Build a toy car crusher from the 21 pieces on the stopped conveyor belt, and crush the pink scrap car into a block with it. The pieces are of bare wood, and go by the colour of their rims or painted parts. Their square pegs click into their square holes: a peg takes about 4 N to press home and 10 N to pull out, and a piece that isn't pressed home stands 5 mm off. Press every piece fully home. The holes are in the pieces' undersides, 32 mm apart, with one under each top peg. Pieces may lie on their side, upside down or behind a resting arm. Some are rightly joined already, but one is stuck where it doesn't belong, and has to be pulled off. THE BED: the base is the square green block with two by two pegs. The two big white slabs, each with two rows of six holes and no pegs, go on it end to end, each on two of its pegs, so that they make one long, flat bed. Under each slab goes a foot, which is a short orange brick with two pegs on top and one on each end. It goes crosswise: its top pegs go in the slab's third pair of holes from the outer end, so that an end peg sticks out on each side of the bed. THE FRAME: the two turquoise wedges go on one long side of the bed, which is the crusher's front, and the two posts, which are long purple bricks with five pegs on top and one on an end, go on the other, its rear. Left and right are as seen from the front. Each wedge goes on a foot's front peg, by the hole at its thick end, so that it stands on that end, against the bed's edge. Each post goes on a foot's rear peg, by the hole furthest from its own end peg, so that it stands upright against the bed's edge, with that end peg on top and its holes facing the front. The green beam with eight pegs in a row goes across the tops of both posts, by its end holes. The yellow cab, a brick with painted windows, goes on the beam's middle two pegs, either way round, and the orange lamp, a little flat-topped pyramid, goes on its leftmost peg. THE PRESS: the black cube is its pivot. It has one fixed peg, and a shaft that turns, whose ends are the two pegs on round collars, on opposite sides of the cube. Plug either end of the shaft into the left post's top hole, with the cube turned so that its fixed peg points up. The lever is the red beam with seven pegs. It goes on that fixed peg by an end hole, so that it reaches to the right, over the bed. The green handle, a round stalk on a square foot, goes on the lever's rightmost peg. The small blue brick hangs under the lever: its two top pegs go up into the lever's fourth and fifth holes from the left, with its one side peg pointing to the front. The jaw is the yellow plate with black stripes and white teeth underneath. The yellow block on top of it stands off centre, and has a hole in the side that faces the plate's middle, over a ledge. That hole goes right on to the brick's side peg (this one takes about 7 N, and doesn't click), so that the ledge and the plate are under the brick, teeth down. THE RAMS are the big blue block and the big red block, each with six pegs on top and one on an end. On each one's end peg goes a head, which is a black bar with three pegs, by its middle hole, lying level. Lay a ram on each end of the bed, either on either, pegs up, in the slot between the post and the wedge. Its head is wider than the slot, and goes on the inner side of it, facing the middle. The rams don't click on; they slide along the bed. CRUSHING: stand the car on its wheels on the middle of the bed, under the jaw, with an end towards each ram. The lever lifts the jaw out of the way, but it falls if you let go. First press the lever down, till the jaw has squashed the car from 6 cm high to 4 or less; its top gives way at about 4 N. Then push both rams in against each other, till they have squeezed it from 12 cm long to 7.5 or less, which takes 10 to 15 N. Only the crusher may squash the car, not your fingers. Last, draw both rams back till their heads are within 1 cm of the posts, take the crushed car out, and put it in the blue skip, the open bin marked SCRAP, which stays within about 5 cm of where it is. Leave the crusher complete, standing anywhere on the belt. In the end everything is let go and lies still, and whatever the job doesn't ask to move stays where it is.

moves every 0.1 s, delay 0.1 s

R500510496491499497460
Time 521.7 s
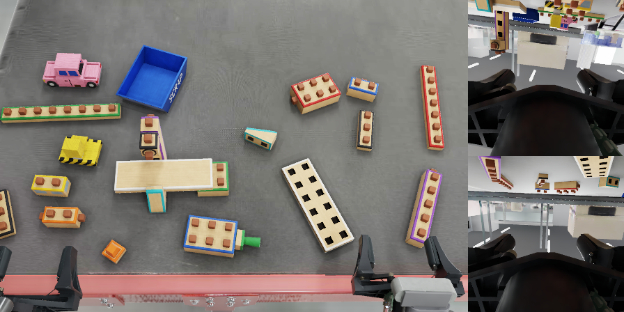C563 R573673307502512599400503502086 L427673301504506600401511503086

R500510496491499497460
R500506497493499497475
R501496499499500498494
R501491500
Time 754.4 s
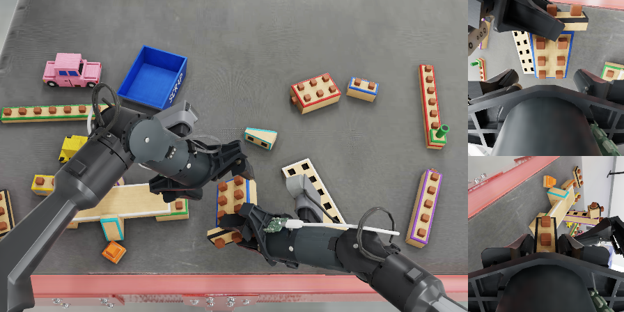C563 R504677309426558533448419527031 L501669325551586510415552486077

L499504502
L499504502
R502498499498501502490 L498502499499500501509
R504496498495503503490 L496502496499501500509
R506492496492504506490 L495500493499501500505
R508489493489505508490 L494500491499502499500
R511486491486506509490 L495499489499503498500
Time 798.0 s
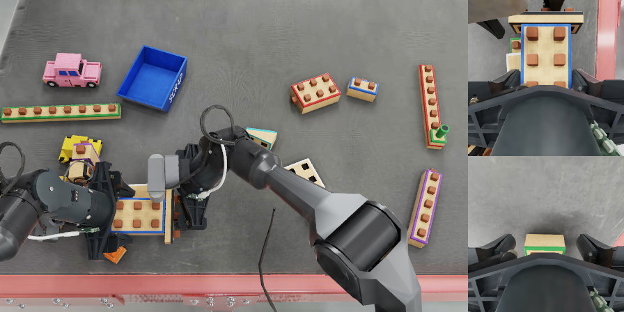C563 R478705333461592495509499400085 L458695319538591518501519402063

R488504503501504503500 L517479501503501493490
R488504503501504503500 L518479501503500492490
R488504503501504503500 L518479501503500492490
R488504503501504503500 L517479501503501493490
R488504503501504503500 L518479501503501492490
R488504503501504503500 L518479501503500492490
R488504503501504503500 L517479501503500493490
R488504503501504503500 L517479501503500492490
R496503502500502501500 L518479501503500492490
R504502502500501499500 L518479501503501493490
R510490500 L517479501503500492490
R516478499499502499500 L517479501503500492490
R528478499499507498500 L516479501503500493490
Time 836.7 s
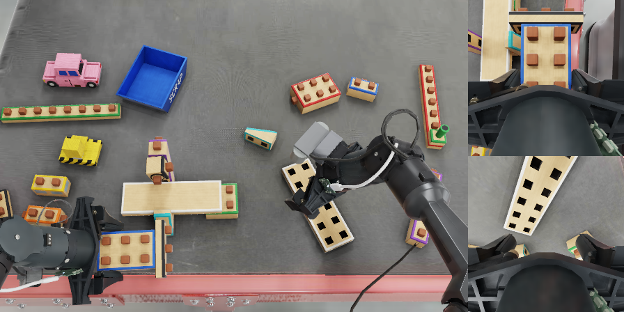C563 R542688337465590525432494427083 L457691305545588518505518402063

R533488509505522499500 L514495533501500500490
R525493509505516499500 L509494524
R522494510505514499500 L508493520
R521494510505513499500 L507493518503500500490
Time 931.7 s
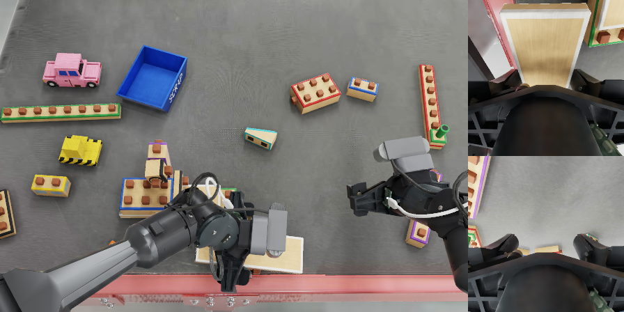C563 R570681332486583554402496481076 L513697307535594507510489599063

R504498503502501498500 L505500507503500498490
R504498503502500497500 L505500507504500498490
R504498503502500497500 L505500507504500498490
R504498503502500497500 L505500507503500498490
R505498503502500497500 L505500507503500498490
R504498503502500497500 L505500507504500498490
R504498503502500498500 L505500507504500498490
R504498503502501498500 L505500507503500498490
R504498503502500497500 L505500507503500498490
R503498503502500498500 L505500507504500498490
R504498503502500498500 L504500507504500498490
R504498503502500498500 L505500507503500498490
R503498503502500498500 L505500507503500498490
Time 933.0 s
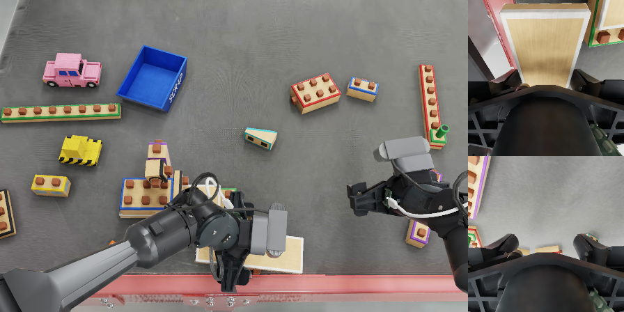C563 R570681332486583554402496481076 L513697307535594507510489599063

R503498503502500498500 L505500507504500498490
R503498503502501498500 L505500507504500498490
R503498503502501498500 L505500507503500498490
R504498503502501498500 L505500507503500498490
R504498503502500497500 L505500507504500498490
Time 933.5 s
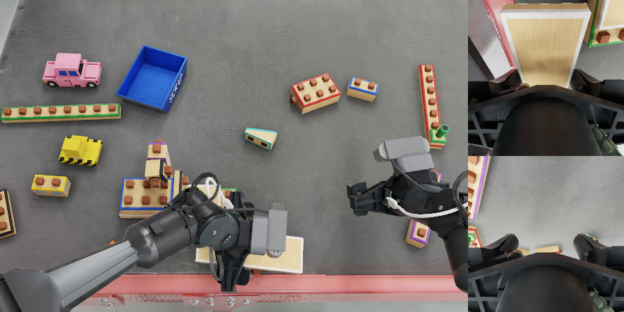C563 R570681332486583554402496481076 L513697307535594507510489599063

R504498503502500497500 L505500507504500498490
R504498503502500497500 L505500507503500498490
R505498503502500497500 L505500507503500498490
R505498503502500497500 L505500507504500498490
R504498503502500497500 L505500507504500498490
R504498503502500498500 L505500507503500498490
R504498504502501498500 L505500507503500498490
R504498503502500497500 L505500507504500498490
R503498503502500498500 L505500507504500498490
R504498503502500498500 L505500507503500498490
R504498503502501498500 L505500507503500498490
R503498503502500498500 L505500507504500498490
R503498503502500498500 L505500507504500498490
R503498503502500498500 L505500507503500498490
R503498503502501498500 L505500507503500498490
R503498503502501498500 L505500507504500498490
R504498503502500498500 L505500507504500498490
R504498503502500497500 L505500507503500498490
R504498503502500497500 L505500507503500498490
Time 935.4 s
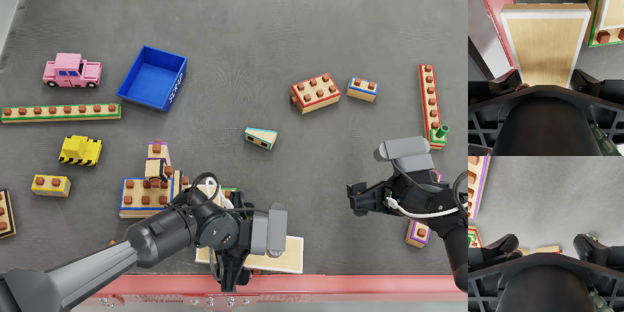C563 R570681332486583554402496481076 L513697307535594507510489599063

R503498503502500498500 L505500507504500498490
R504498503502500498500 L505500507504500498490
R504498503502500498500 L505500507503500498490
R503498503502500498500 L505500507503500498490
R503498503502501498500 L505500507504500498490
R503498503502501498500 L505500507504500498490
R504498503502501498500 L505500507503500498490
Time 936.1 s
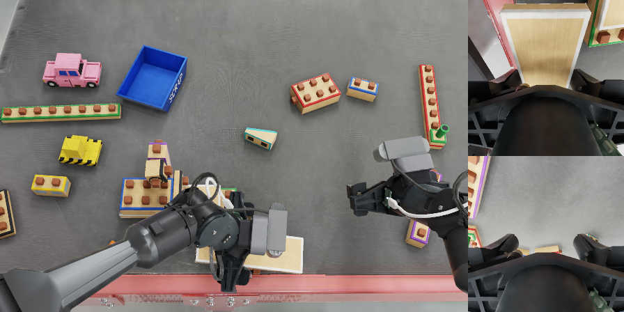C563 R570681332486583554402496481076 L513697307535594507510489599063

R504498503502500497500 L505500507503500498490
R504498503502500497500 L505500507504500498490
R504498503502500497500 L505500507504500498490
R505498503502500497500 L505500507503500498490
R505498503502500497500 L505500507503500498490
R504498503502500497500 L504500507504500498490
R504498503502500498500 L505500507504500498490
R504498503502501498500 L505500507503500498490
R504498503502500497500 L505500507503500498490
R503498503502500498500 L505500507504500498490
R504498503502500498500 L505500507504500498490
R504498503502500498500 L505500507503500498490
R503498503502500498500 L505500507503500498490
R503498503502501498500 L505500507504500498490
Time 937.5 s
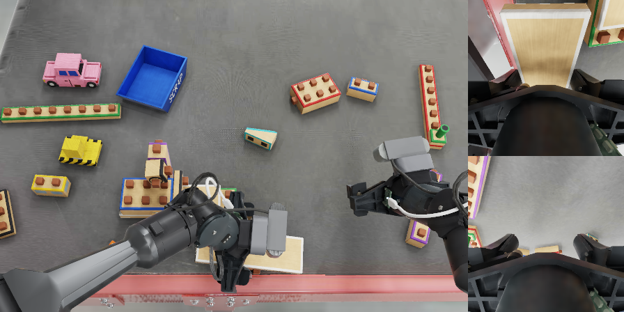C563 R570681332486583554402496481076 L513697307535594507510489599063

R503498503502501498500 L504500507504500498490
R504498503502501498500 L505500507503500498490
R504498503502500497500 L505500507503500498490
R504498503502500497500 L505500507503500498490
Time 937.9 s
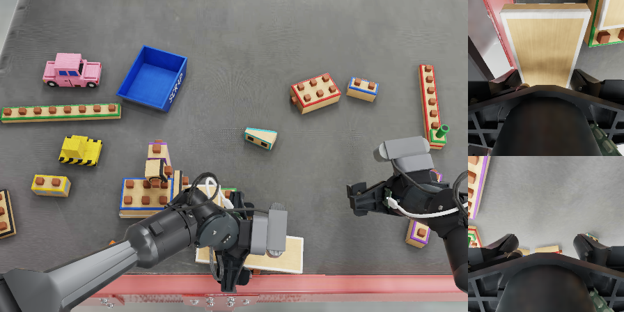C563 R570681332486583554402496481076 L513697307535594507510489599063

R504498503502500497500 L505500507504500498490
R505498503502501497500 L505500507504500498490
R505498503502501497500 L504500506503500499490
R504498503502500498500 L503501505
R504498504502500498500 L503501505
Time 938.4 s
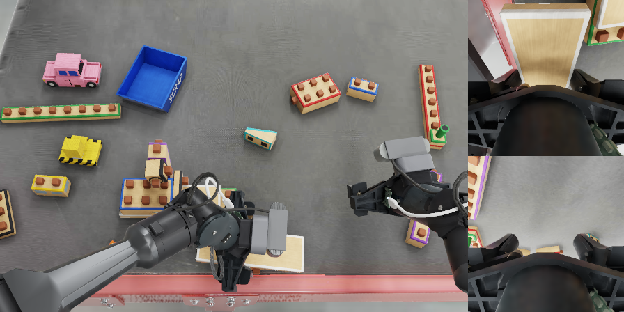C563 R570681332487583554402496482076 L513697307535593508509488599063

R504498504502500497500 L503501505
R503497503502500498500 L503501505
R503498503502500498500 L503501505
R504498504502500498500 L503500505
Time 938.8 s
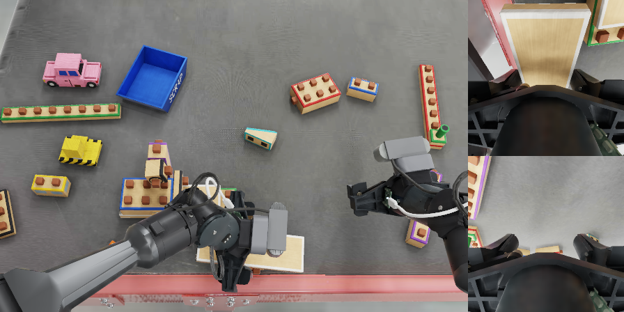C563 R570681332487583554402496481076 L513697307535593508509488599063

R503498504502500498500 L503500504
R503498503502500498500 L503499503
R503497504502500498500 L503499503
R503497504502500498500 L502499503
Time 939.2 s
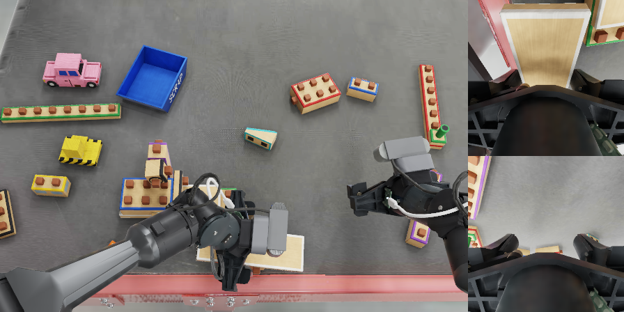C563 R570681332487583554402496481076 L513698308535593508510487599063

R503498503502500498500 L502499503
R503498503502500498500 L502498503
R503498503502500498500 L502498503
R503498503502500498500 L502498503
R503498503502500498500 L502498503
R503498503502500498500 L502499503
R502498503 L502499502
R502499502 L502499502
L501499501
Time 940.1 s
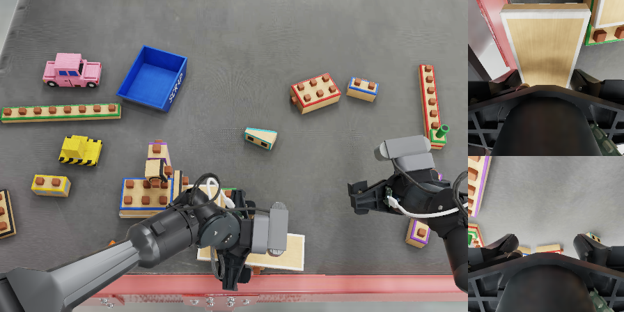C563 R570680333487582555402497481076 L513698308535593509510487599063

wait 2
L502502501
L503505502
L503507502501500499490
L503508502
L501509500
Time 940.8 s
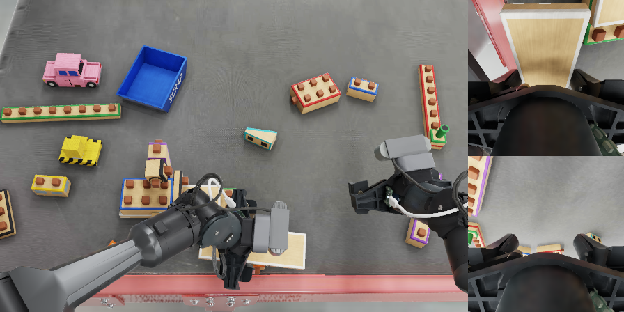C563 R571680333488582556402498481076 L515699309536593510509485598063

L499511499
L498511497499502501490
L497511497
L498507499
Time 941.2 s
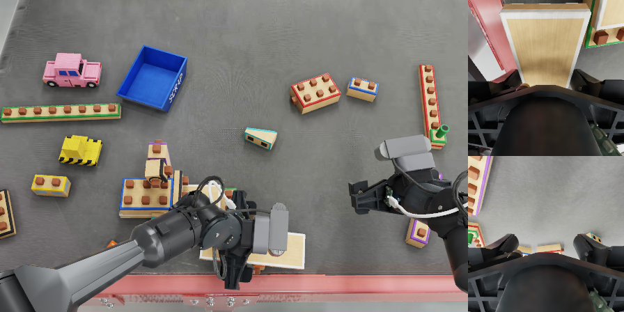C563 R571680333488582556402498481076 L514701309536593510510485598063

L499505502500500501490
L498505505
L498504508501499501490
L496504509
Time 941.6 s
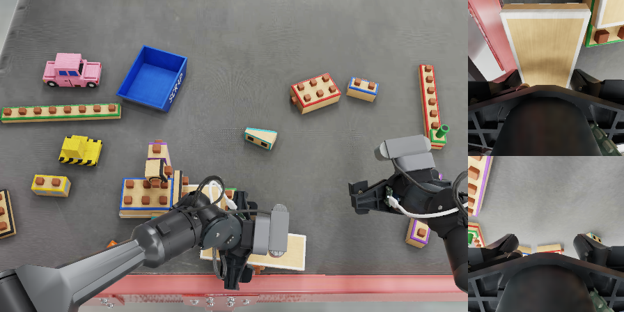C563 R571680333488582556402498481076 L515701309536593510511485598063

L494505509
L491506507500500502490
L489507505
L488509502498499503490
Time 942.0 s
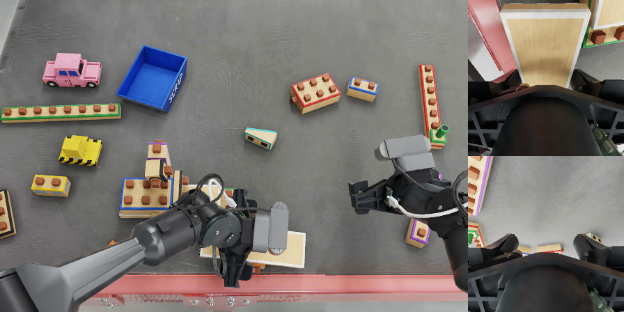C563 R571680333488582556402498481076 L514701311536593511510484598063

L488510500497498503490
L489510498493496501490
L490511496490496500490
L492512495488495498490
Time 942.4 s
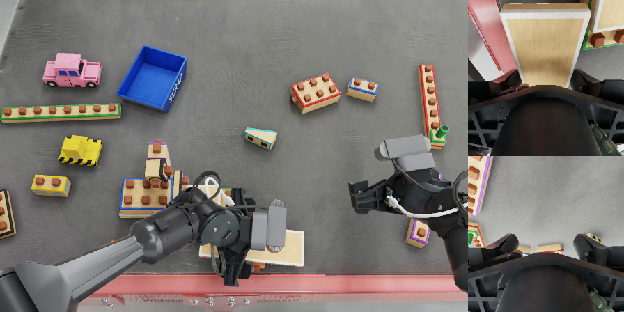C563 R571680333488582556402498481076 L514701311538592509508487599063

L494512493488494496490
L496513492489498494490
L497513493490503492490
L496512494494504495490
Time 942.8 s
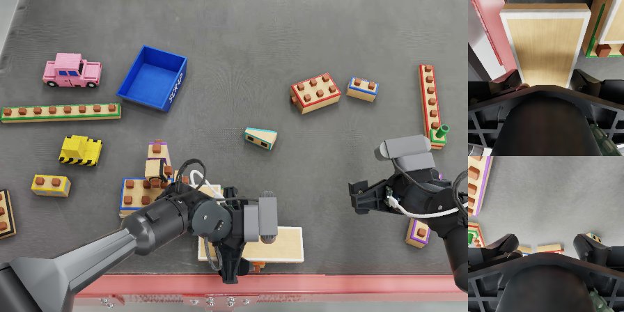C563 R571680333488582556402498481076 L514702311545589503502496600063

L496511493495503499490
L496511493496501501490
L495511493496501502490
L495511493496501502490
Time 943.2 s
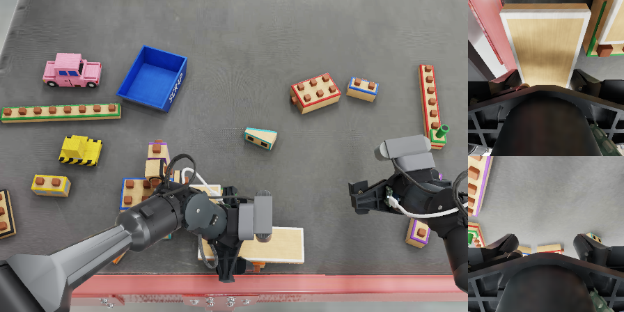C563 R571680333488582556402498481076 L514702311549587501504497600063

L495511493496500502490
L495511493496500502490
L495511493496500502490
L495511493496500502490
L495511493496500502490
L495511493496500502490
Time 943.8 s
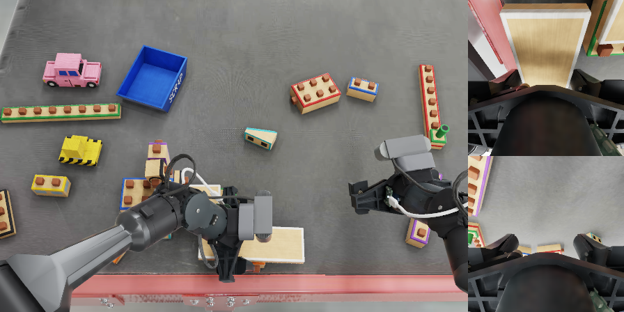C563 R571680333488582556402498481076 L514702311549587501504497600063

L495511493496501503490
L495510494497501503490
L495510494497502503490
L495510494497502503490
L495510494497502503490
L495510494497501503490
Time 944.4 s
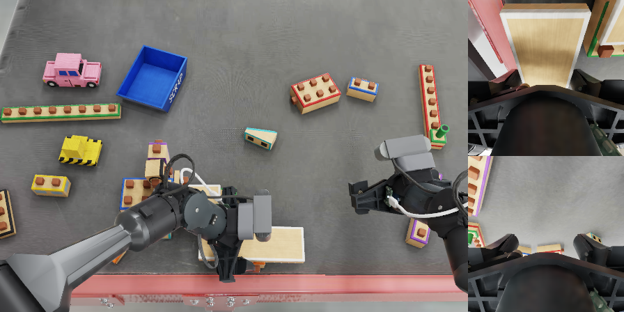C563 R571680333488582556402498481076 L514702311550587500503498600063

L495510494497501503490
L495509494497501503490
L495509494497501503490
L495509494497501503490
L495509494497501503490
L498501497499501501490
L500492500500500500490
L500490499503501500490
L499489499507502500490
L499488499509503500490
L499487499509503500490
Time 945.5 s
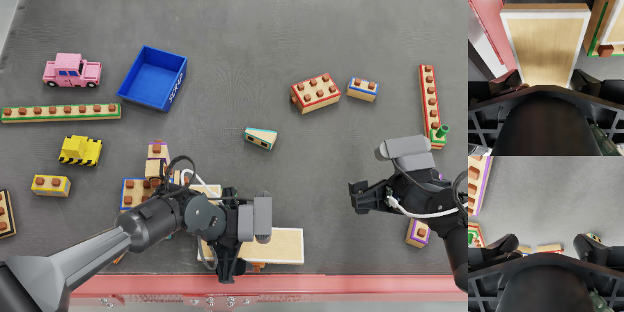C563 R571680333488582556402498481076 L514702310548587502505496600063

L500488501506501499490
L502488502504500498490
L502488502503500498490
L502488502503500498490
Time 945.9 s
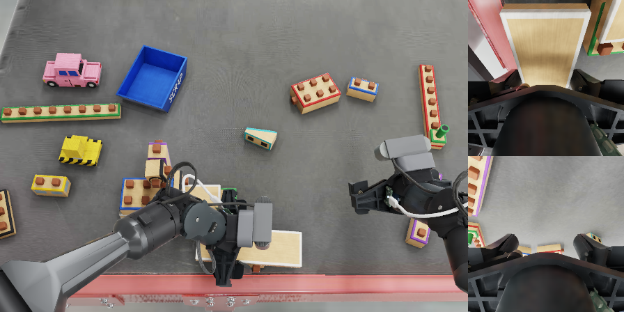C563 R571680333488582556402498481076 L513702309547588504507492599063

L502488502503500497490
L502488502503500497490
L502488502503500498490
L502488502502500498490
L502488502502500498490
L502488502503500498490
L502488502503500498490
L503488502503500498490
L503488502503500498490
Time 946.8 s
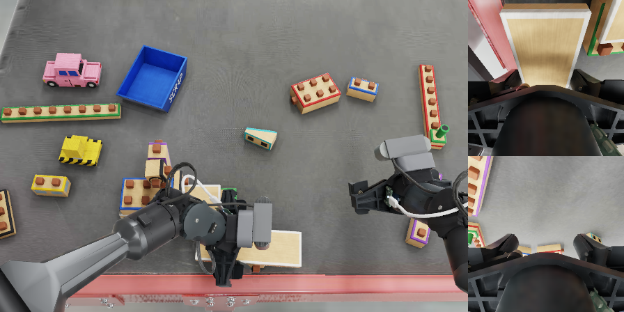C563 R571680333488582556402498481076 L513702309547588504507492599063

L502488502503500497490
L502488502502500497490
L502488502503500498490
L503488502502500498490
L503488502502500497490
L503488502503500497490
L503488502503500498490
L502488502502500498490
L503488502502500497490
L503488502503500497490
L503488502503500498490
L502488502502500498490
L503488502502500497490
L503488502503500497490
L502488502503500498490
L502488502502500498490
L503488502502500497490
L503488502503500497490
L502488502503500498490
L503488502502500498490
L503488502502500497490
L503488502502500497490
L502488502503500498490
L502488502502500498490
L503488502502500498490
L503488502502500498490
L503488502502500497490
L502488502502500497490
L502488502503500498490
L503488502502500498490
L503488502502500497490
L502488502502500497490
L502488502503500498490
L503488502502500498490
L503488502502500497490
L503488502503500497490
L503488502503500498490
L502488502502500498490
L503488502502500497490
L503488502503500498490
L502488502502500498490
L503488502502500497490
L503488502503500498490
L502488502502500498490
L503488502502500497490
L503488502503500498490
L502488502503500498490
L502488502502500497490
L503488502502500497490
L502488502503500498490
L502488502502500498490
L503488502502500497490
L503488502502500497490
L503488502502500498490
L503488502502500498490
L503488502502500497490
L503488502502501497490
L502488502503500498490
L502488502502500498490
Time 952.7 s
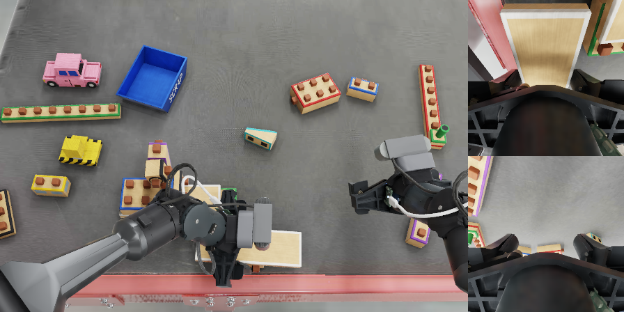C563 R571680333488582556402498481077 L513702309547588504507491599063

L503488502502500497490
L503488502502500497490
L502488502502500498490
L502488502502500498490
L503488502502500497490
L503488502502500497490
L502488502502500498490
L502488502502500498490
L503488502502500497490
L503488502502500497490
L502488502502500498490
L502488502502500498490
L503488502502500497490
L503488502502500497490
L502488502502500498490
L502488502502500498490
L503488502502500497490
L503488502502500497490
L502488502502500498490
L503488502502500498490
L503488502502500497490
L502488502502500497490
L502488502502500498490
L503488502502500498490
L503488502502500497490
L503488502502500497490
L502488502502500498490
L503488502502500498490
L503488502502500497490
L502488502502500497490
L502488502502500498490
L503488502502500498490
L503488502502500497490
L502488502502500497490
L502488502502500498490
L503488502502500498490
L503488502502500497490
L503488502502500497490
L502488502502500498490
L503488502502500498490
L503488502502500497490
L503488502502500497490
L503488502502500498490
L503488502502500498490
L503488502502500497490
L502488502502500497490
L502488502502500498490
L503488502502500498490
L503488502502500497490
L503488502502500497490
L502488502502500498490
L502488502502500498490
L503488502502500497490
L503488502502500497490
L502488502502500498490
L502488502502500498490
L503488502502500497490
L503488502502500497490
L503488502502500498490
L502488502502500498490
L503488502502500497490
L503488502502500497490
L502488502502500498490
L502488502502500498490
L503488502502500497490
L503488502502500497490
L503488502502500498490
L503488502502500498490
L502488502502500497490
L503488502502500497490
L503488502502500498490
L502488502502500498490
L502488502502500497490
L503488502502500497490
L503488502502500498490
L503488502502500498490
L503488502502500497490
L503488502502500497490
L502488502502500498490
L503488502502500498490
L503488502502500497490
L502490502502500498490
L502491502
L502491502
L502491502
L502491502
L502491502
L502491502
L502491501
L502492502
L502492502
L502492502
L502492502
L503492502
L503492502
L503492502
L502492502
L503492502
L503492502
L503492502
L503492502
L503492502
L503492502
L503493502
L503494501
L503495501
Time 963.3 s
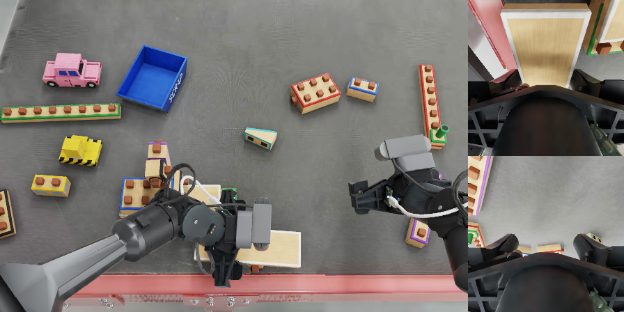C563 R571680333488582556402498481077 L513701309547588505507491599063

L502497501
L502497501
L502497502
L502498502
L502498501
L502498501
L502498501
L502498501
L502498501
L502498501
L501498501
L501498502
L501499502
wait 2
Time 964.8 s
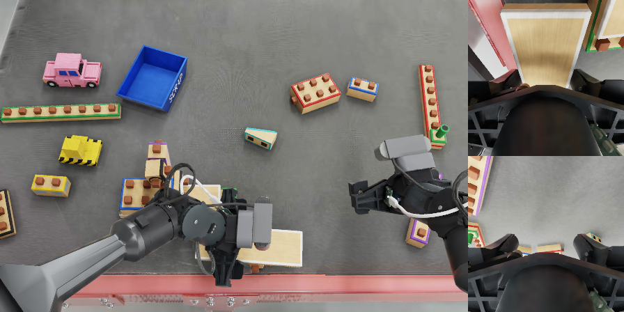C563 R571680333488582556402498481077 L513700310548588506507490599063

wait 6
L499502501500498499490
L499504502501496499490
L498508501500497500490
L496510500
L495510498
L495511497499500502490
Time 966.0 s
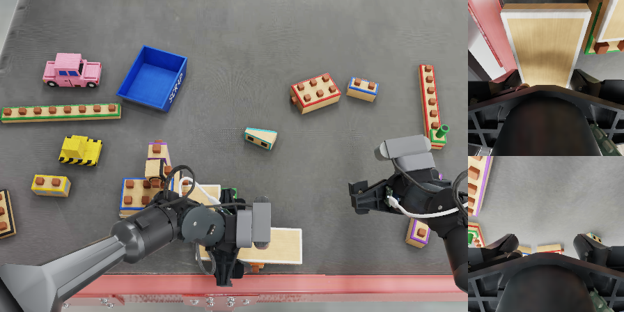C563 R571680333488582556402498481077 L513701310548587507504489599063

L496508500
L497507503501500502490
L497506505
L497506507
L498506508
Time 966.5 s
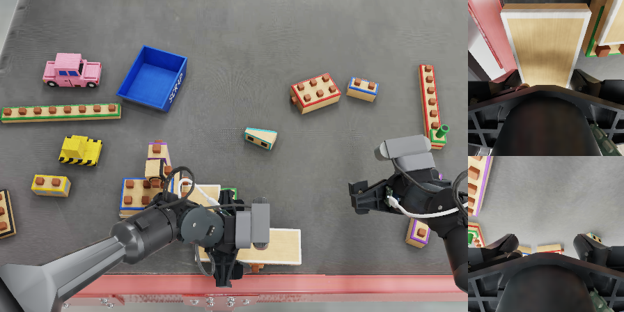C563 R571680333488582556402498481077 L513702310548587508504489599063

L498506507
L498507504499501502490
L497507501497501502490
L497508497494503502490
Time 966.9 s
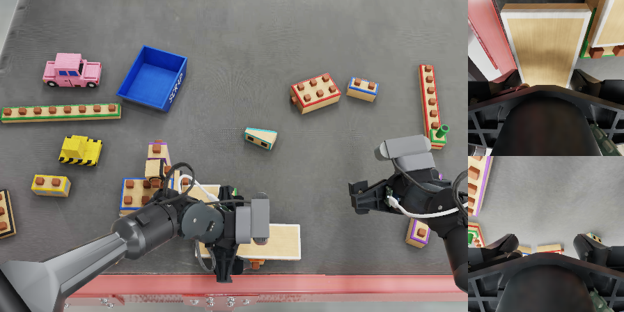C563 R571680333488582556402498481077 L513702312548587508503489599063

L497509494491505503490
L496509492491502503490
L495509491491498503490
L496508492493499502490
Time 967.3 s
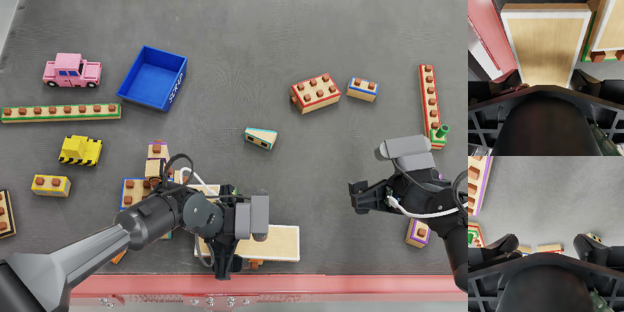C563 R571680333488582556402498481077 L512703312548588502505495600063

L497508493494501502490
L497508493495502502490
L497507494496502502490
L497507494497502502490
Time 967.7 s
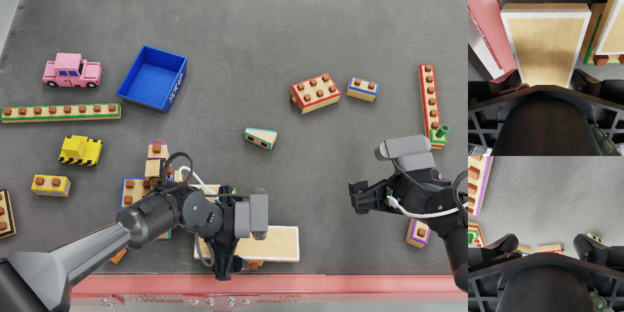C563 R571680333488582556402498481077 L512704312548588500503498600063

L497507494497502502490
L497507494497502502490
L497507494497502502490
L497507494497501502490
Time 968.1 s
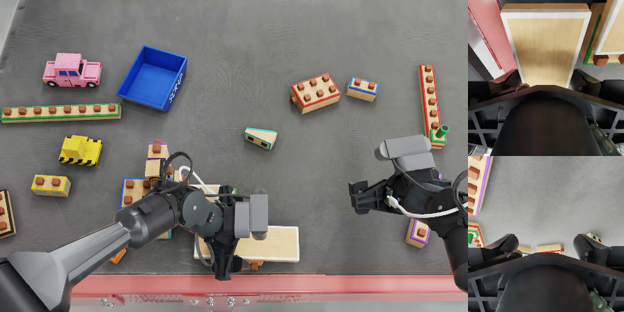C563 R571680333488582556402498481077 L512704312548588500504498600063

L497507494497501502490
L497507494497501502490
L497507494497502502490
L497507494497502502490
L497507494497501502490
L497507494497501502490
L491518493496503505490
L485529492495506508490
L480537489494507512490
L474544484492508515490
L471547482491507516490
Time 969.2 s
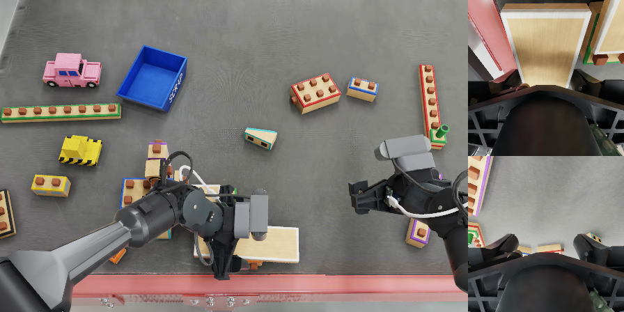C563 R571680333488582556402498481077 L512705312547588499506498600063

L469548480491507517490
L471545481491507516490
L471544481491507516490
L480532487493504511490
L489520491495502506490
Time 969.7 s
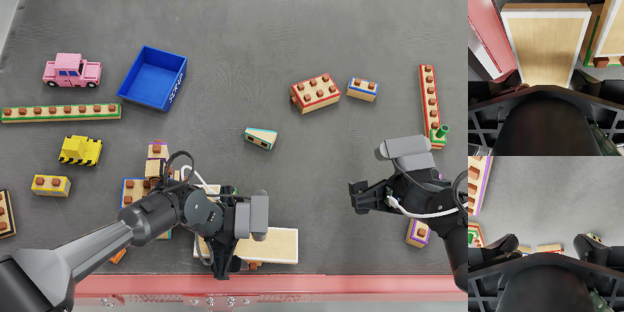C563 R571680333488582556402498481077 L512705312547588499507498600063

L496510495497500502490
L502500499498498498490
L501502498
L500504498
L499504497
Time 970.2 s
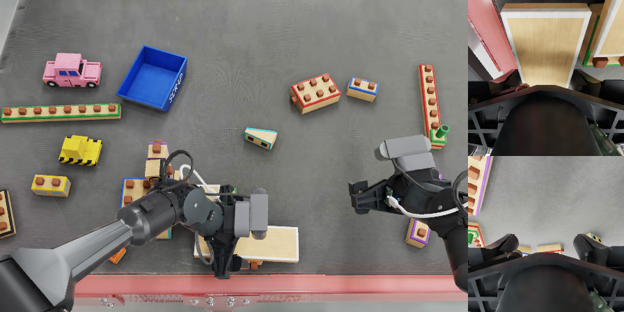C563 R571680333488582556402498481077 L512705312548588499505499600063

L498505497
L498505497
L498505497
L498505497
L498505497
L498505497
L498504497
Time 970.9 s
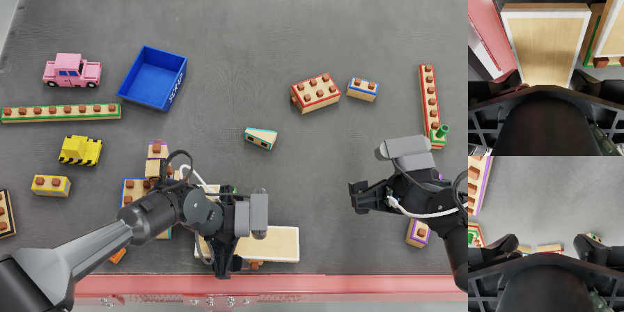C563 R571680333488582556402498481077 L512705312548588498505499600063

L499503498
L499503498
L498503498
L498503498
L499503498
L499503498
L499503498
L499503498
L498503498
L499503498
L500492499500500500490
L501482499
L505469503502500497490
L509458507504500495490
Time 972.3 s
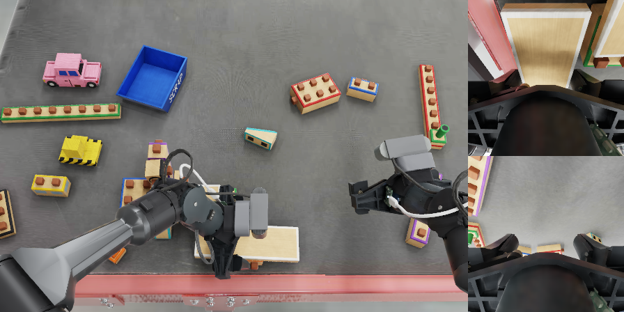C563 R571680333488582556402498481077 L512704312548588498505500600063

L517449519509499492490
L523445528512498490490
L525452533512498491490
L524462533511497493490
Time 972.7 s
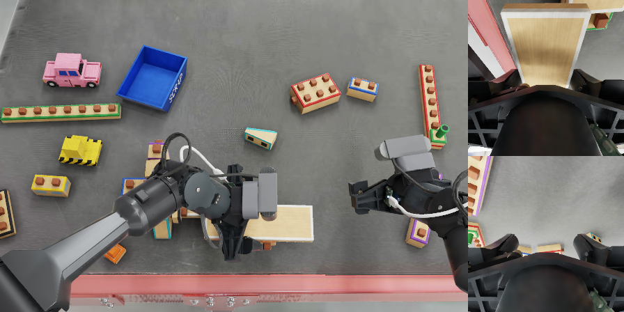C563 R571680333488582556402498481077 L518690319554584506503490599063

L522472532509497495490
L518491529506496499490
L514502525504496501490
L511507521502496502490
